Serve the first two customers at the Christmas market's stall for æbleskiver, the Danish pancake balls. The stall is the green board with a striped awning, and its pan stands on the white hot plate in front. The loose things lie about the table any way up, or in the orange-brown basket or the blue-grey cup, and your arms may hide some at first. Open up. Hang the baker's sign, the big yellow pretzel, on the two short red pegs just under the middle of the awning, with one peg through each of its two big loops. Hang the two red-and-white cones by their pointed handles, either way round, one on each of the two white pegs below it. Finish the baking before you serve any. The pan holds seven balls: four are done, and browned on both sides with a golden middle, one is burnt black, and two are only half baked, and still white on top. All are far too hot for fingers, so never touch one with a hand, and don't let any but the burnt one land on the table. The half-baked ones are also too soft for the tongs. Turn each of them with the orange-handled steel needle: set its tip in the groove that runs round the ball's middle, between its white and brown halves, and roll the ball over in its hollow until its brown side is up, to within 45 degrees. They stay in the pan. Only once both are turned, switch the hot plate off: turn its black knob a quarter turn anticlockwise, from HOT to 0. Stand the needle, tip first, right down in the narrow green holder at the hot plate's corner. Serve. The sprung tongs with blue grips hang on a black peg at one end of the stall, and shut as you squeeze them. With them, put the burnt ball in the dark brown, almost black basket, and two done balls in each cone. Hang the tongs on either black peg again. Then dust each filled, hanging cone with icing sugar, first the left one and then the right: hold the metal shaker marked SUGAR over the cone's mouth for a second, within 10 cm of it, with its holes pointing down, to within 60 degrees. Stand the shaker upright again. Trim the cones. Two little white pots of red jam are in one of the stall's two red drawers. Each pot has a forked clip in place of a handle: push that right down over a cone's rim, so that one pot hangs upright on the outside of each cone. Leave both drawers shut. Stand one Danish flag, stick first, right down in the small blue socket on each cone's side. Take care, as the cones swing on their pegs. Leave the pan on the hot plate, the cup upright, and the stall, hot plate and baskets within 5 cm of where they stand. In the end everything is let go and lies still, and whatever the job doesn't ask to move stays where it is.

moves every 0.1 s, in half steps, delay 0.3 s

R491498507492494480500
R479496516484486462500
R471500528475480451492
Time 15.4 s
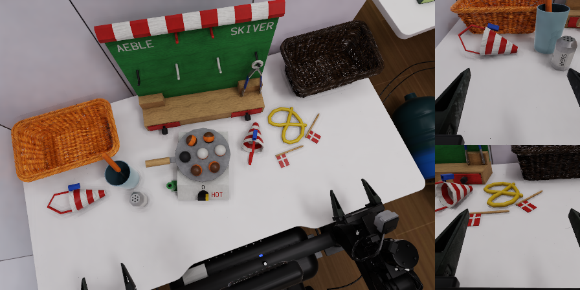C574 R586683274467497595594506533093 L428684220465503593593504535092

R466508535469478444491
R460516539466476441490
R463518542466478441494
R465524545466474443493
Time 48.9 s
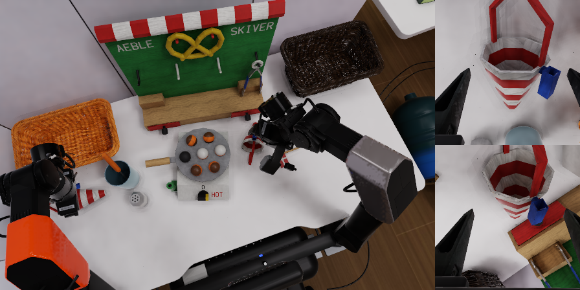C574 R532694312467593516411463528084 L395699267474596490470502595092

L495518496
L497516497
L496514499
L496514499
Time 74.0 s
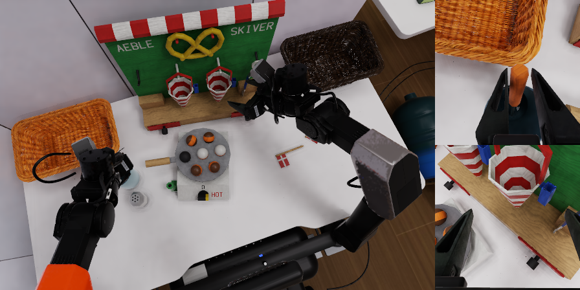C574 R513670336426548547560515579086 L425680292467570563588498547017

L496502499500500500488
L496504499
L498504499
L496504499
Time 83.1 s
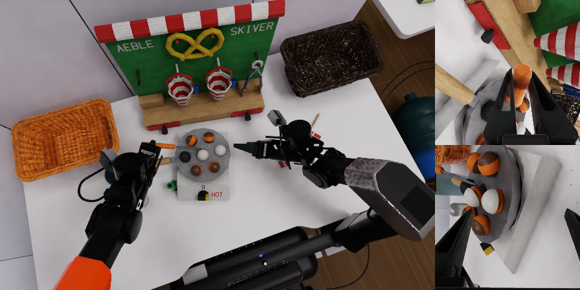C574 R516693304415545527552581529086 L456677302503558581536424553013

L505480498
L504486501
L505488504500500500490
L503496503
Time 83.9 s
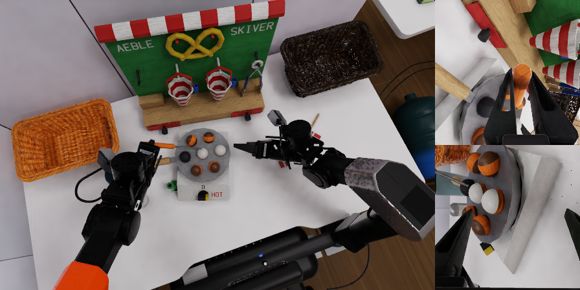C574 R516693304415545527552581529086 L456674301503559581536424554013

L503498499
L503496499
L503496499
L503496499
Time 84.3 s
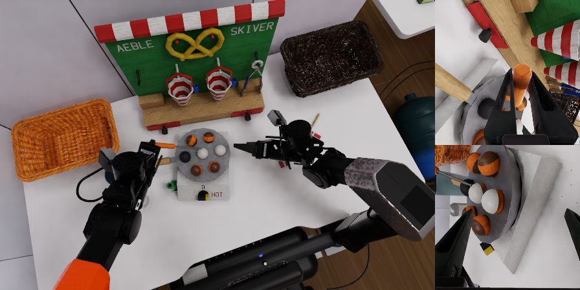C574 R516693304415545527552581529086 L456675301503559581536424554013

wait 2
L503498503
L504496506
L503506510
L499514515
L498522512
L498524510
L499514502
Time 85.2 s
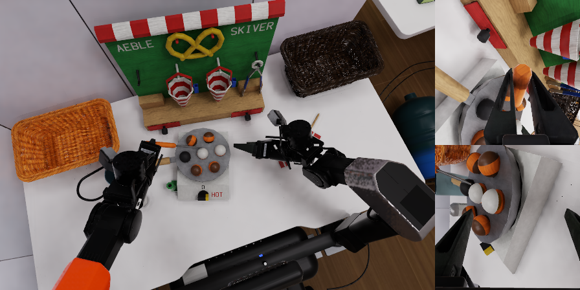C574 R516693304415545527552581529086 L457675302503558581536424553013

L499502496
L503496492
L503496491
L503498491
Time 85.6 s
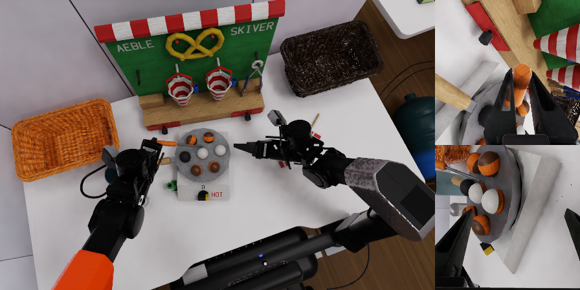C574 R516693304415545527552581529086 L457678304503558581536424553013

L501498492
L502498494
L501496496
L501492496
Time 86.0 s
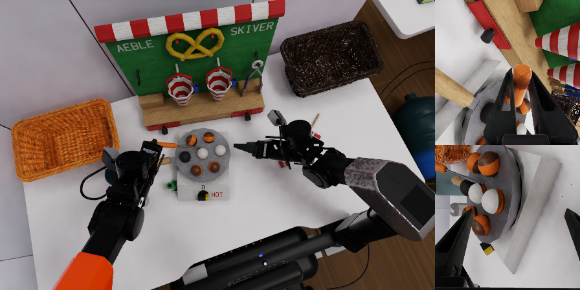C574 R516693304415545527552581529086 L457679303503559581537424554013

L501488496
L501486496
L502488494
L502488494
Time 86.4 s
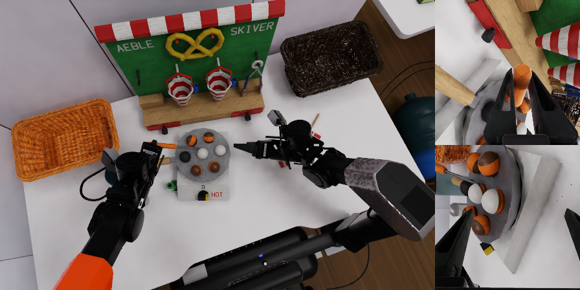C574 R516693304415545527552581529086 L457678302503559581536424554013

L502488494
L504490495
L504490495
L502488494
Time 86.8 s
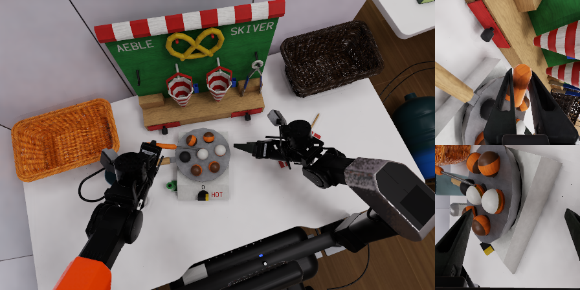C574 R516693304415545527552581529086 L457677301503559581536424554013

L501486496
L501486496
L501486498
L501488503
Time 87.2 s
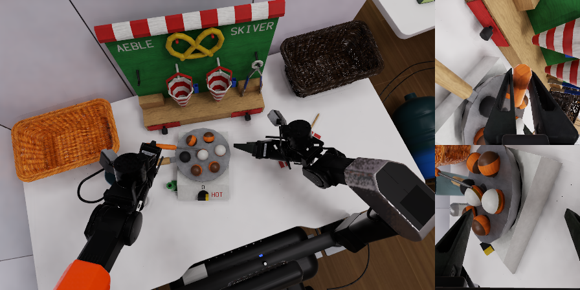C574 R516693304415545527552581529086 L457676301503559581537424554013

L501492504
L500498506
L498504506
L499504504
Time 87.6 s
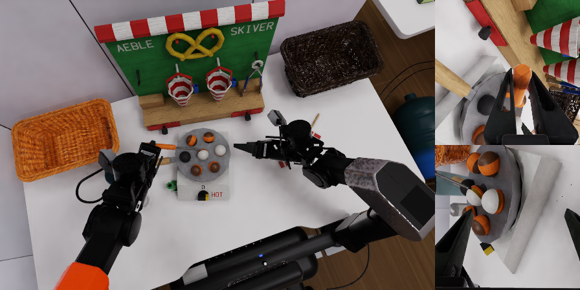C574 R516693304415545527552581529086 L457674301503559581537424554013

L499506502
hold
hold
hold
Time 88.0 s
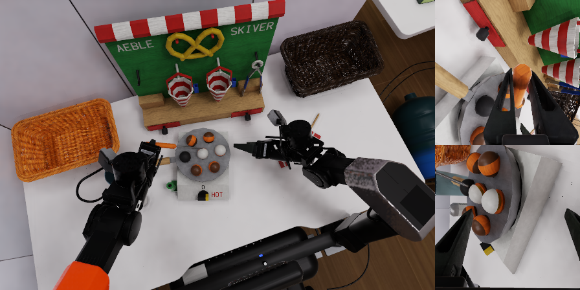C574 R516693304415545527552581529086 L457674301503558581536424553013

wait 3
L498504506
L496510511
L494516511
L495520509497500501490
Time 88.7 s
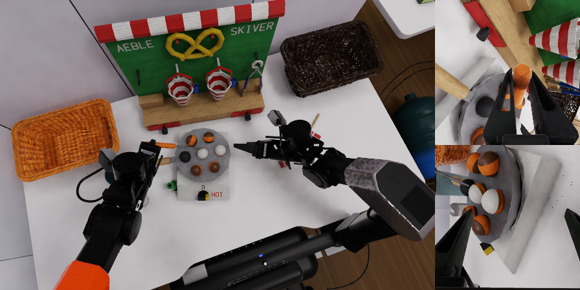C574 R516693304415545527552581529086 L457674301503558581536423553013

L497512501
L501500496
L502496494
L505498493
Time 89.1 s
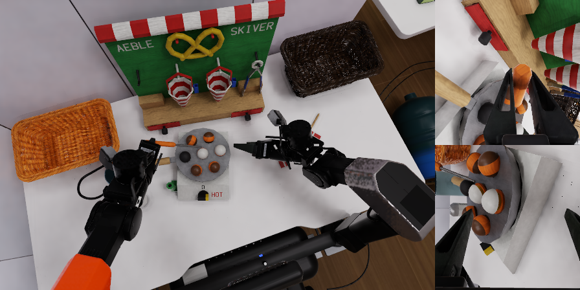C574 R516693304415545527552581529086 L456677303503559581536424554013

L503500492
L503500492
L502498494
L504496495
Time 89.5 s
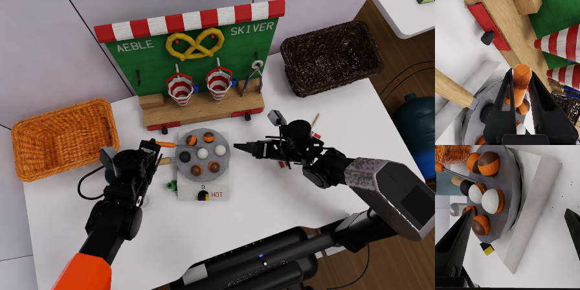C574 R516693304415545527552581529086 L456678303503559580536424554013

L504492495
L504488495503500499490
L504486495
L502486494
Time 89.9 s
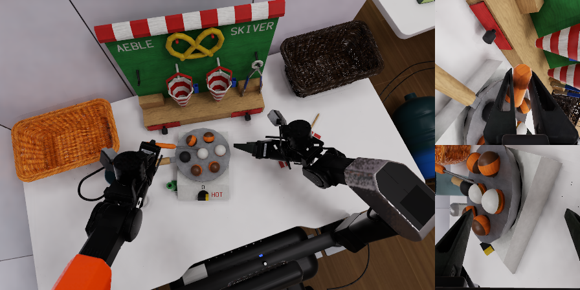C574 R516693304415545527552581529086 L456678302503559581537424554013

L503488492
L503488492
L504488495
L504488495
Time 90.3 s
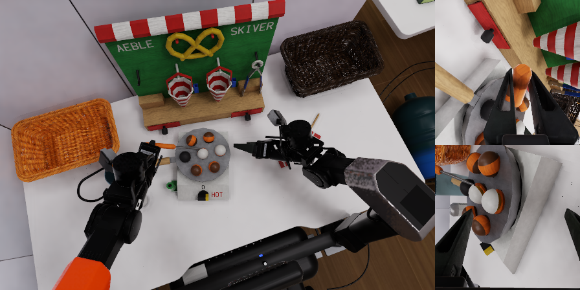C574 R516693304415545527552581529086 L456677301503559581536424554013

L502488494
L501486496
L502488501
L502490505
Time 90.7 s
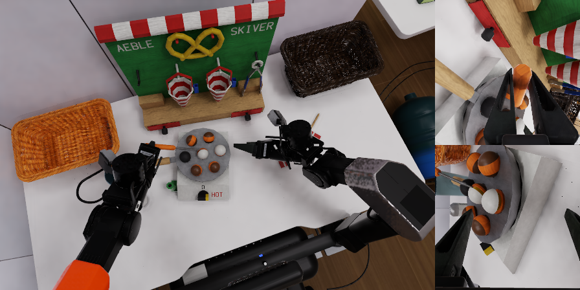C574 R516693304415545527552581529086 L456676300503559581536424554013

L501496504500500500490
L499502504
L499506502
L500506500
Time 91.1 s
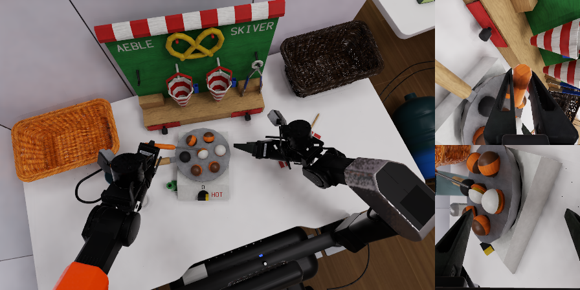C574 R516693304415545527552581529086 L456674301503558581536424553013

hold
hold
hold
hold
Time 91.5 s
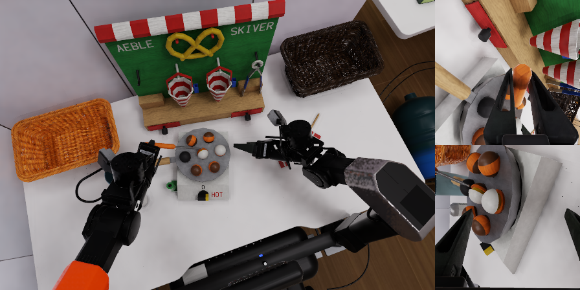C574 R516693304415545527552581529086 L456675301503558581536424554013

L502504501
L504508499498500499490
L505510498
L506506496
L505502493
L502496494
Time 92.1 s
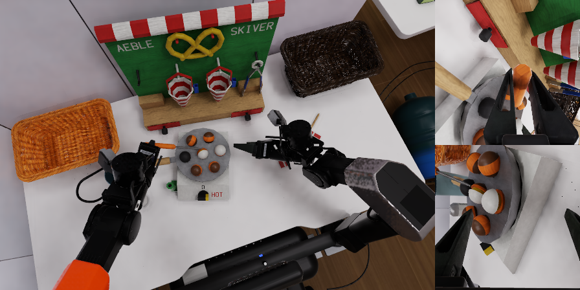C574 R516693304415545527552581529086 L456676301503559581536424554013

L503496492
L503496492
L502496488
L503496486
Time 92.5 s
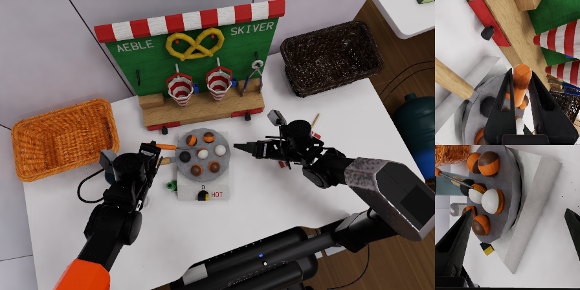C574 R516693304415545527552581529086 L457676301504559581536424554013

L504498484
L504500484
L504502484
L504504484
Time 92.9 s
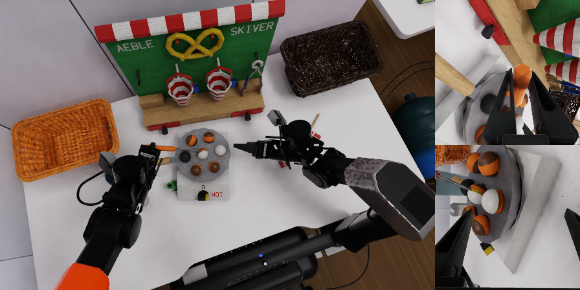C574 R516693304415545527552581529086 L457676299503559581535423554013

L503504486
L502506488
L502508488
L502510490
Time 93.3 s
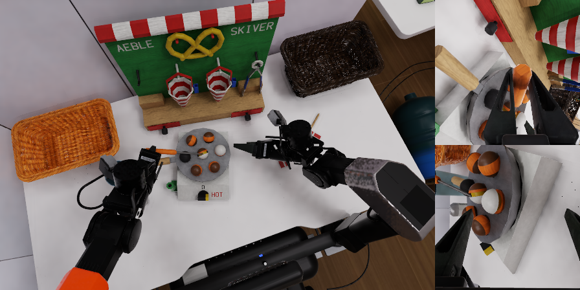C574 R516693304415545527552581529086 L457676297504559581535424554013

L501514492
L502518494
L503514491
L502512488
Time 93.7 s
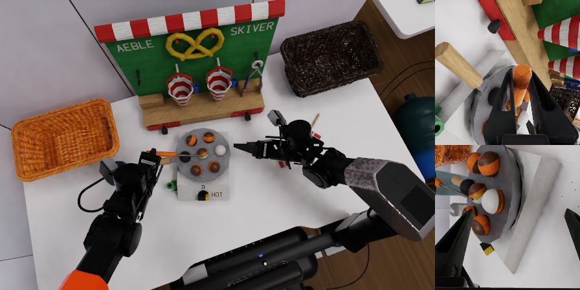C574 R516693304415545527552581529086 L457677296504558581535423554013

L501508485
L501500485
L502488488
L503476491502500501490
